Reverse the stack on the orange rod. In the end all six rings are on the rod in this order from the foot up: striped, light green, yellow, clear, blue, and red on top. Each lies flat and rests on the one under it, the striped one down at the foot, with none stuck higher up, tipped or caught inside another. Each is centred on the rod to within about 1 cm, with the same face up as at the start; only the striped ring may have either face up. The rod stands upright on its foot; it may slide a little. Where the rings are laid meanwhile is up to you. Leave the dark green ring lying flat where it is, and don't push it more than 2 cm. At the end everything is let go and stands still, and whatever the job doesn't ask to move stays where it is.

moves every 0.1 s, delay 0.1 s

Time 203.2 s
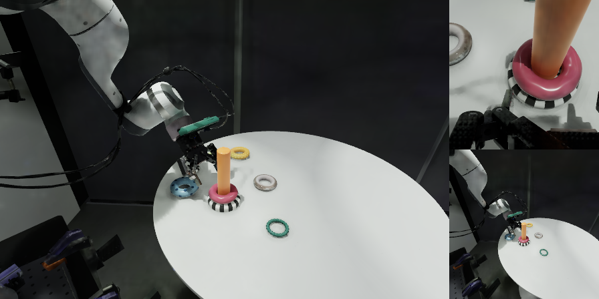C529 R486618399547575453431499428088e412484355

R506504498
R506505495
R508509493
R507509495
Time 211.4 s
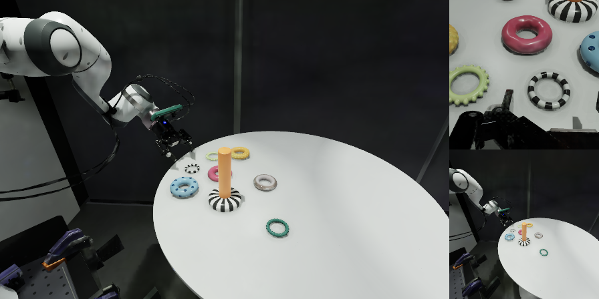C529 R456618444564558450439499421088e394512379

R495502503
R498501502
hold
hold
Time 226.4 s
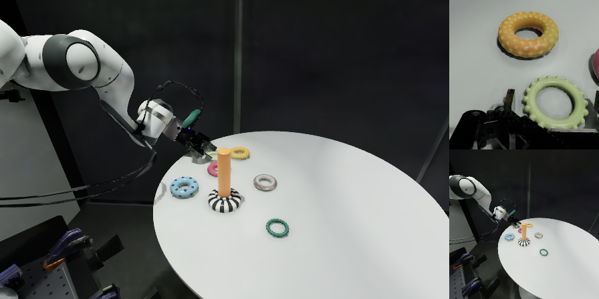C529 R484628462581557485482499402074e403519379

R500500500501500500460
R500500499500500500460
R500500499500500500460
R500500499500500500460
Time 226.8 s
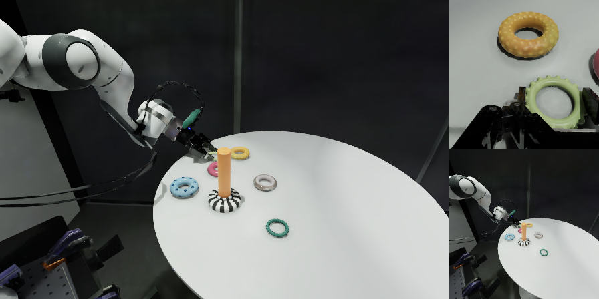C529 R484628462581557485482500402062e403519379

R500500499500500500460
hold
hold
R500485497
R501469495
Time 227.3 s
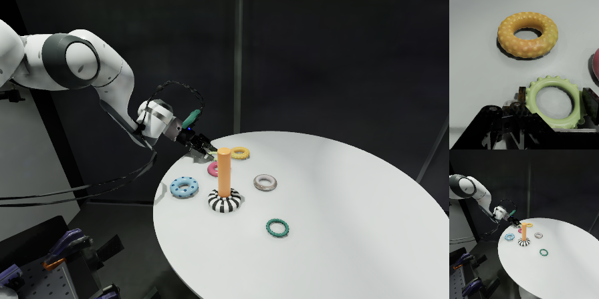C529 R484624461581557485482500402062e403514377

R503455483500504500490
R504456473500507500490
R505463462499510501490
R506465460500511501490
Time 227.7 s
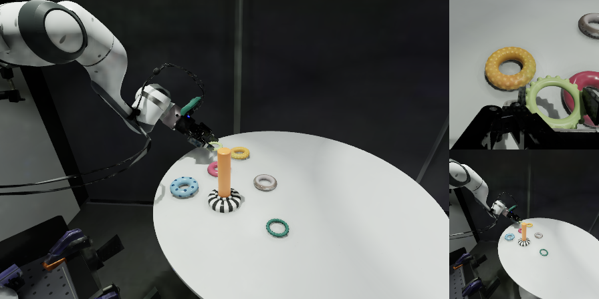C529 R486609452579557478473500404062e402502373

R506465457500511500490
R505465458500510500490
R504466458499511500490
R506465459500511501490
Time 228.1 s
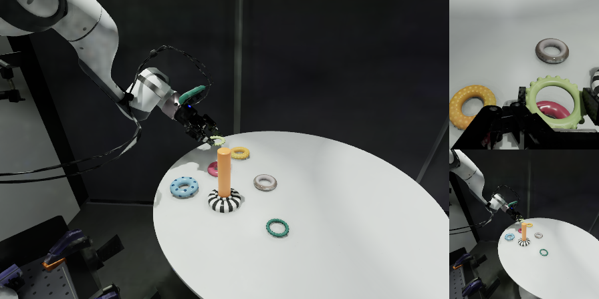C529 R489594434575557465458500409062e402488364

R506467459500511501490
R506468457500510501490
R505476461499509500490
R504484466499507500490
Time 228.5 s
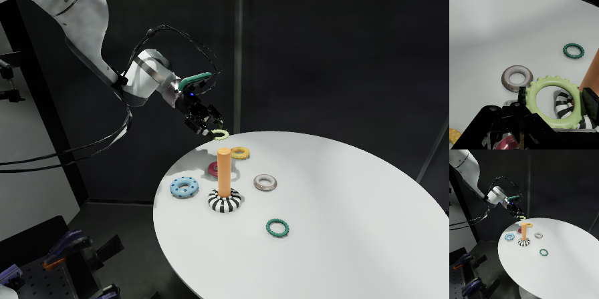C529 R493581416568557455445500417062e401479356

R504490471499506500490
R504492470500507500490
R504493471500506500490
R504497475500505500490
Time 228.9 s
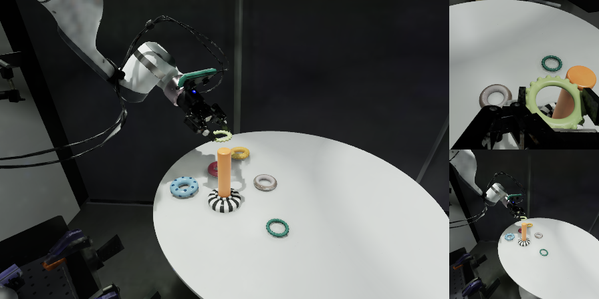C529 R495578403564557448437499422062e401475351

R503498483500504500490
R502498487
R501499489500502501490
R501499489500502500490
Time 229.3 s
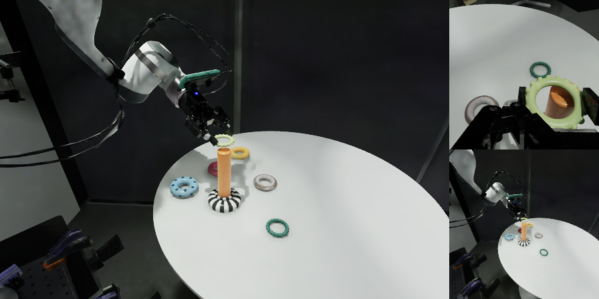C529 R496577397561557445434499425062e402473348

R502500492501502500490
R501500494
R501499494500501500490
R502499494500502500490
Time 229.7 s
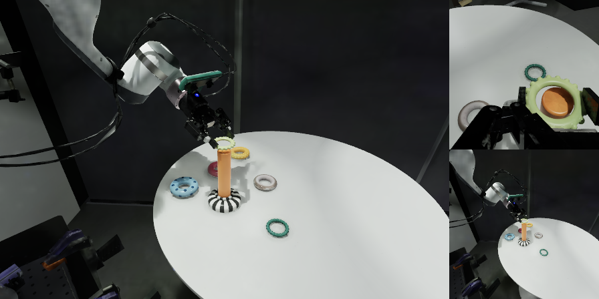C529 R496577393560557444432500427062e402472347

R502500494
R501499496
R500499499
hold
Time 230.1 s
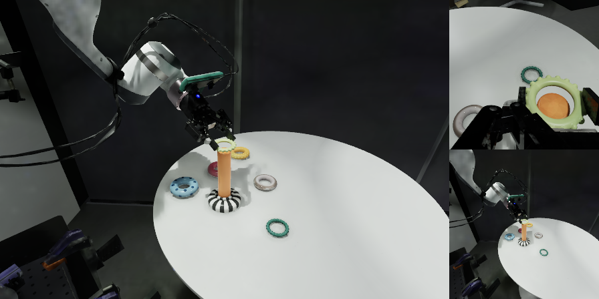C529 R497577391559557443431500428062e402472346

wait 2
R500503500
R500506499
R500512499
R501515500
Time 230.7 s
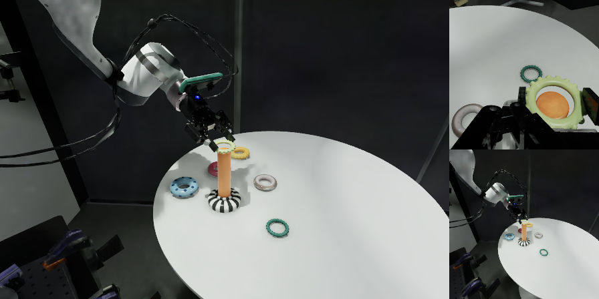C529 R496580391559557443431500428062e402473347

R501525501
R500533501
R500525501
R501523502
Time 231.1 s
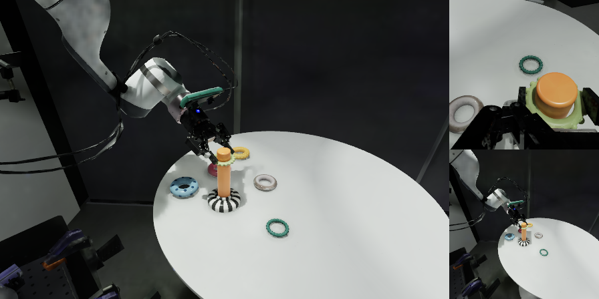C529 R496592391559557443431499428062e405476351

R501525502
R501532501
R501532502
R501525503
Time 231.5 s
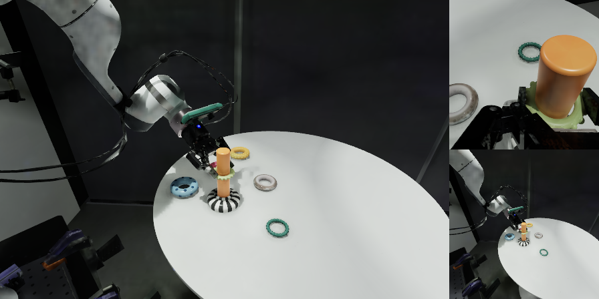C529 R496603391559557443431500428062e407482356

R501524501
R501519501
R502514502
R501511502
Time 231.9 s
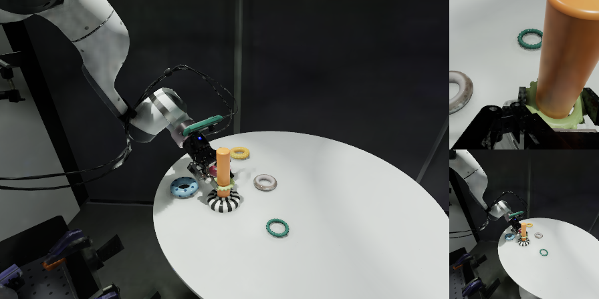C529 R495611391559557443431500428062e409487360

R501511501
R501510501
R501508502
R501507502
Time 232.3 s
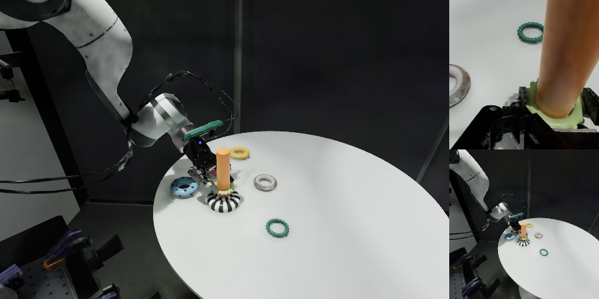C529 R495615391559557443431500428062e409489361

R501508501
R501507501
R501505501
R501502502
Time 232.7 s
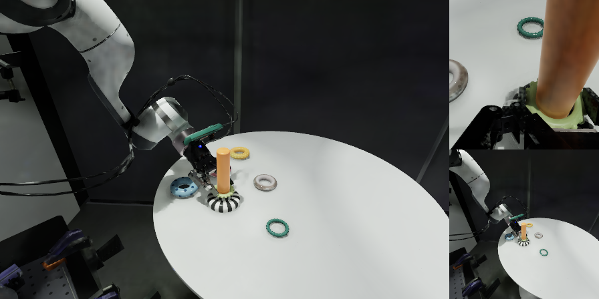C529 R495618391559557443431500428062e410490362

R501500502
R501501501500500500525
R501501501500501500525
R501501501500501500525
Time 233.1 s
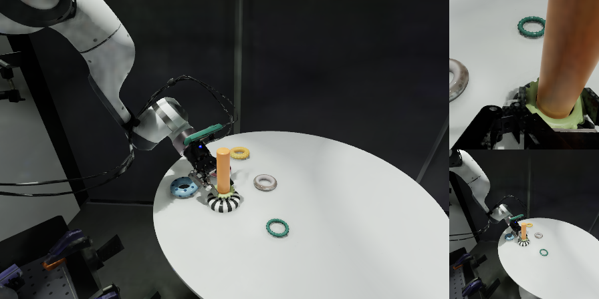C529 R495618391559557443431500428069e410490362

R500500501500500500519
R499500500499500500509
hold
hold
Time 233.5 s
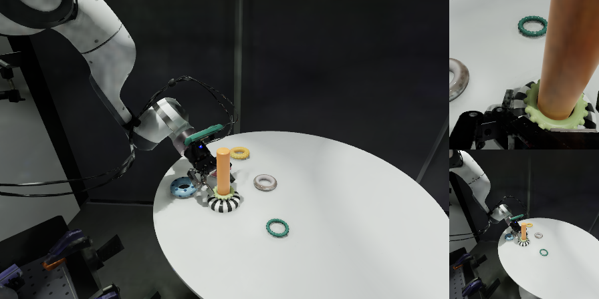C529 R495618391559557443431500428087e410491363

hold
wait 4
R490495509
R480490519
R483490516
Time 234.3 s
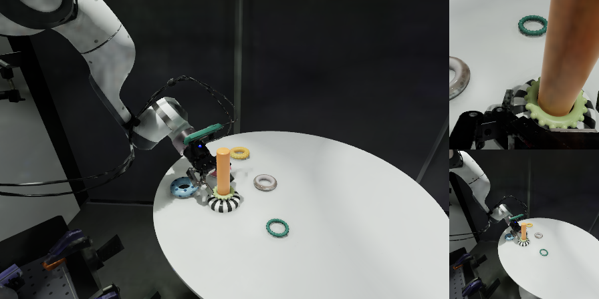C529 R492616395559557443431500428087e409491363

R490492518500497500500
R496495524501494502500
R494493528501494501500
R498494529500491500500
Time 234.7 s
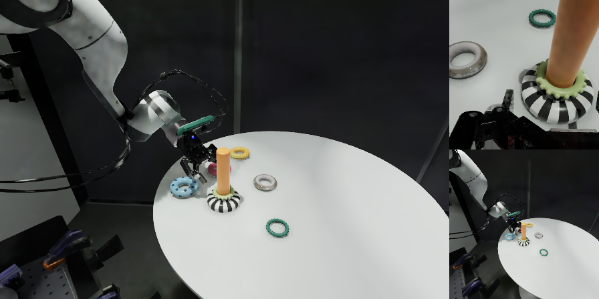C529 R488613405562558447436499424087e406491364

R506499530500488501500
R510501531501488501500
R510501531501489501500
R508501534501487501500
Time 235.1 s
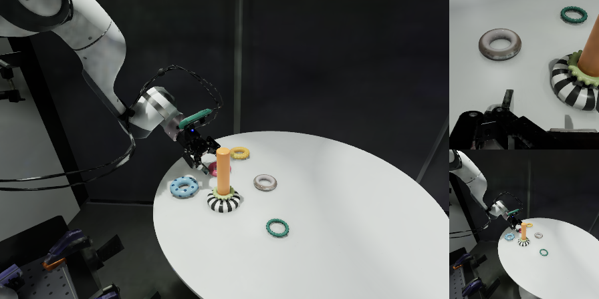C529 R490613418569559458449499414087e406492366

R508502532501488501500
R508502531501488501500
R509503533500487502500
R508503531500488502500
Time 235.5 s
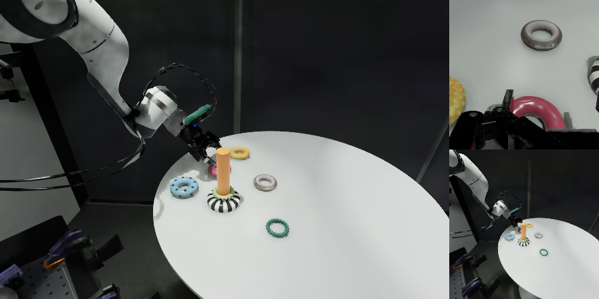C529 R493613432575561472466498406087e406495368

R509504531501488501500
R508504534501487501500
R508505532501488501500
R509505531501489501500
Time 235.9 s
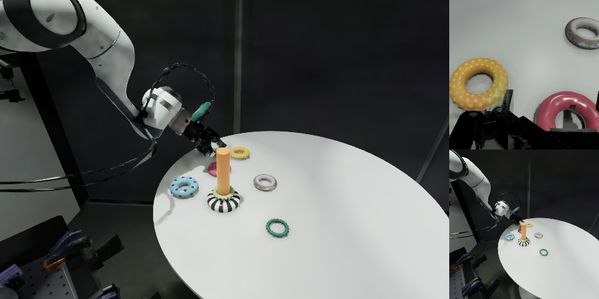C529 R495615445577562486483498401087e408500369

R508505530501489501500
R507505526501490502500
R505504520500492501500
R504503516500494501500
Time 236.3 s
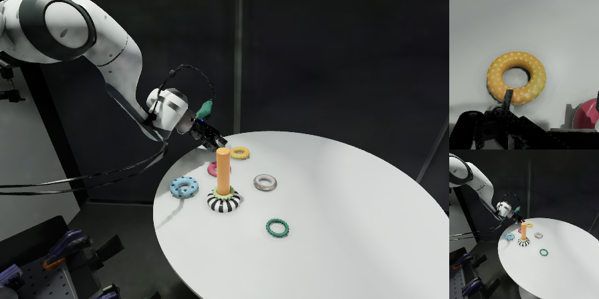C529 R498617456577563497497499400087e410504371

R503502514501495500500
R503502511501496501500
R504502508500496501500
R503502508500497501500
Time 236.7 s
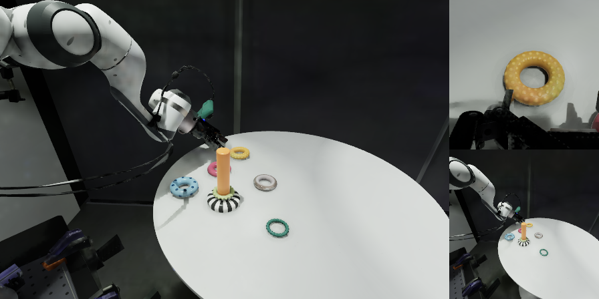C529 R499617460577564502503499400087e412507372

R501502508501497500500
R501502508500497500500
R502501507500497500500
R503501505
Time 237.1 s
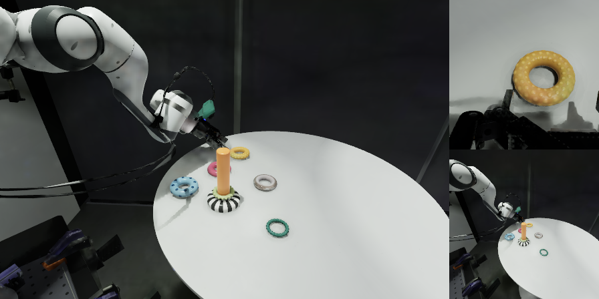C529 R499618464577564505507499400087e413509372

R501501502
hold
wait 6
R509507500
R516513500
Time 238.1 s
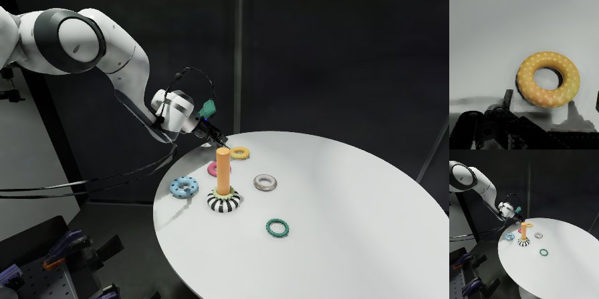C529 R500619464577564505507499400087e414511372

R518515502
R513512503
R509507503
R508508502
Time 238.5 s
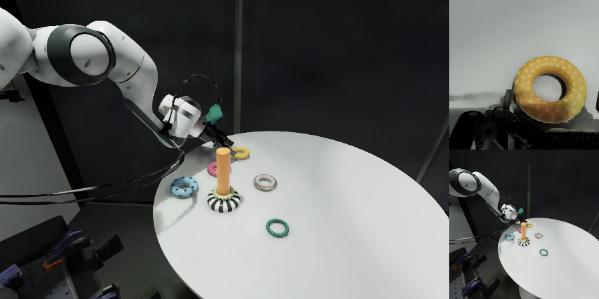C529 R506624464577564506508499400087e417516372

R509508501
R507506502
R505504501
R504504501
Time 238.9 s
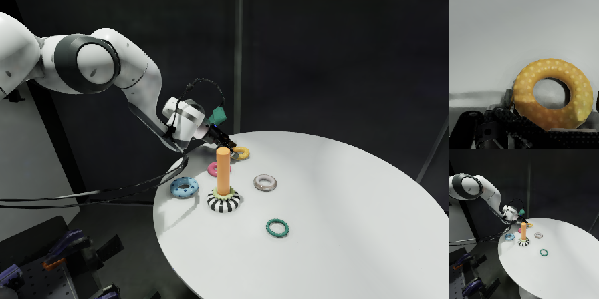C529 R509626464577564505508499400087e418520373

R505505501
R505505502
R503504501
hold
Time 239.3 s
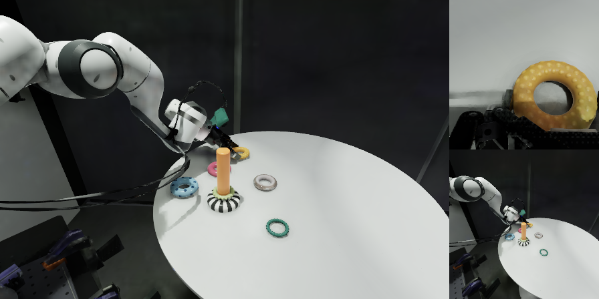C529 R511628465577564505508499400087e419522373

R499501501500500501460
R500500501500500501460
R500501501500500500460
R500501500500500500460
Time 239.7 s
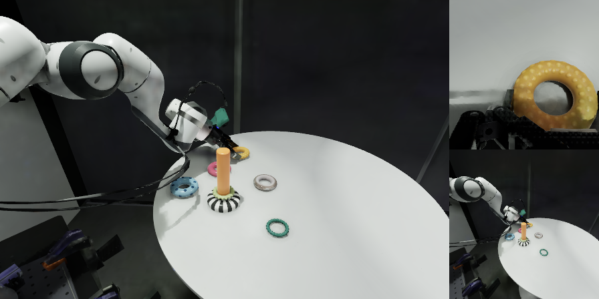C529 R511628465576564505508499400086e419522373

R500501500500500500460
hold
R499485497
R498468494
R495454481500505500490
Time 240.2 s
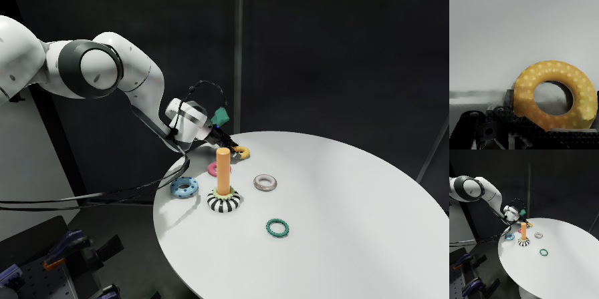C529 R511622464576564506508500400086e418517371

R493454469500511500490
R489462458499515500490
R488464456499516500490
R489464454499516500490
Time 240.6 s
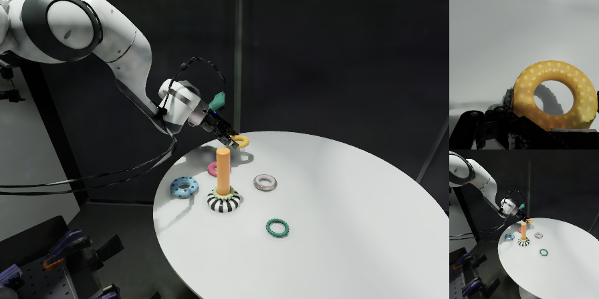C529 R508605450576564491488500401086e414500366

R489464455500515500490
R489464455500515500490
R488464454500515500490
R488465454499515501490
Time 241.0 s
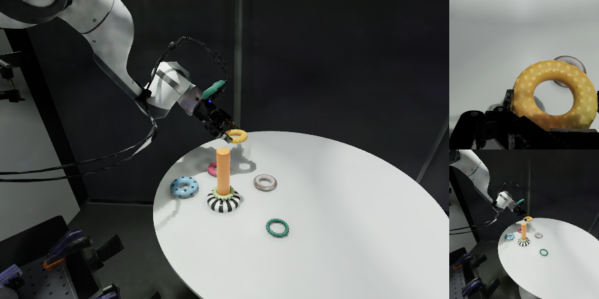C529 R505590431572564474466500406086e409486358

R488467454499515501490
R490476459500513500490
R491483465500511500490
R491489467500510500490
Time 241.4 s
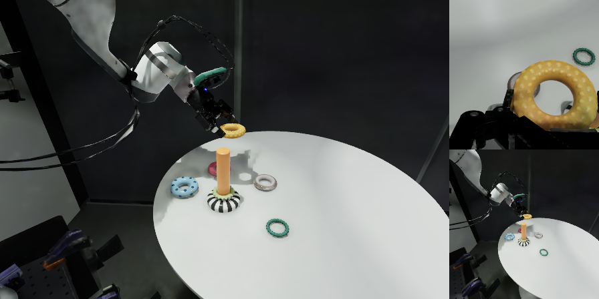C529 R501580414566564461449500414086e405476351

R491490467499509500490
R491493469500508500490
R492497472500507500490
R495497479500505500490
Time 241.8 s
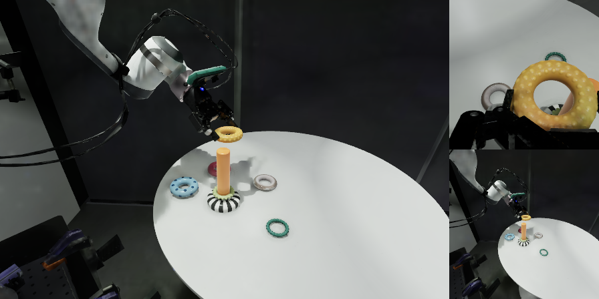C529 R498577402560564453438500421086e403472346

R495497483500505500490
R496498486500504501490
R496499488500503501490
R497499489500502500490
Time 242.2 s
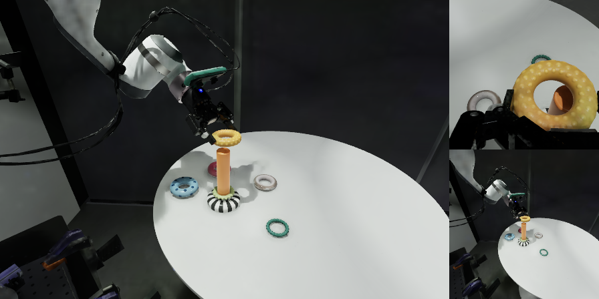C529 R497577397557564449434500425086e403471344

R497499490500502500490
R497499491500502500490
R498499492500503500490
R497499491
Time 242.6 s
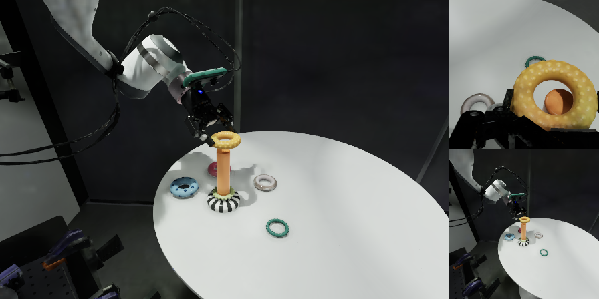C529 R497577393556564448432500427086e403470343

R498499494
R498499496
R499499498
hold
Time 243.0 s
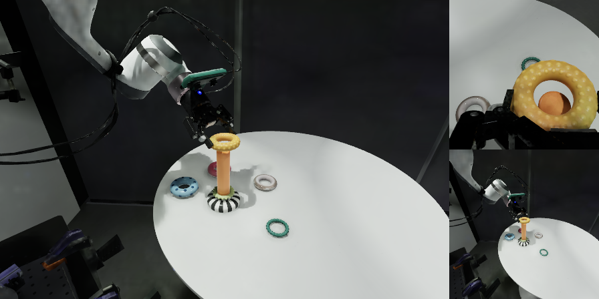C529 R496577392555564447431500428086e402470343

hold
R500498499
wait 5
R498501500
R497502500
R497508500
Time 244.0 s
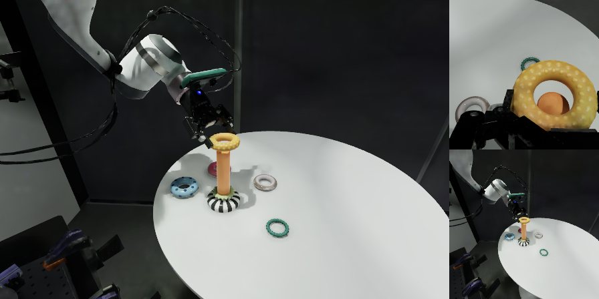C529 R496577392555564447431500427086e402470343

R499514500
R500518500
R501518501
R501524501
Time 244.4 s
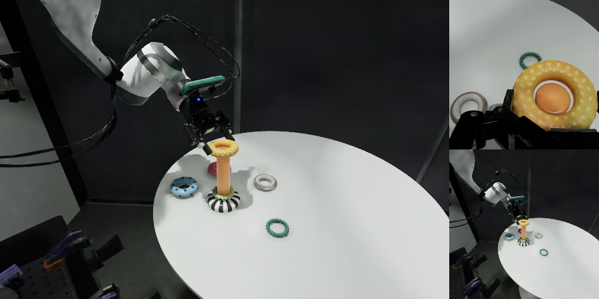C529 R495584392555564447431500427086e404472345

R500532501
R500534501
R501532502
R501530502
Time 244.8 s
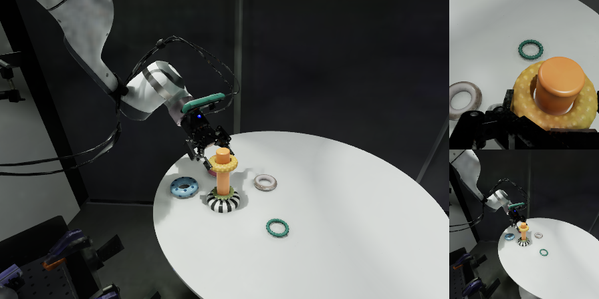C529 R494596392555564447431500427086e407476350

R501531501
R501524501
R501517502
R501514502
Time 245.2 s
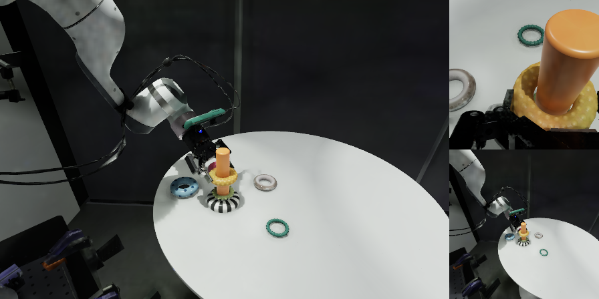C529 R494607392555565447431500427086e409481355

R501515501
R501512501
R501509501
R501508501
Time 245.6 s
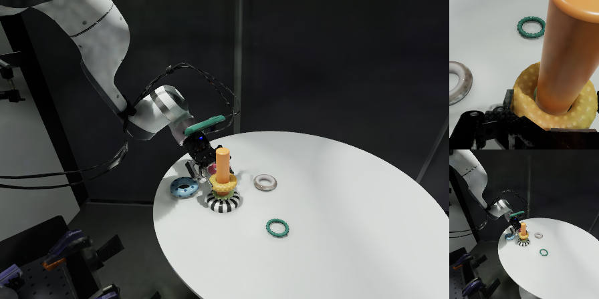C529 R494612392555564447431500427086e410484357

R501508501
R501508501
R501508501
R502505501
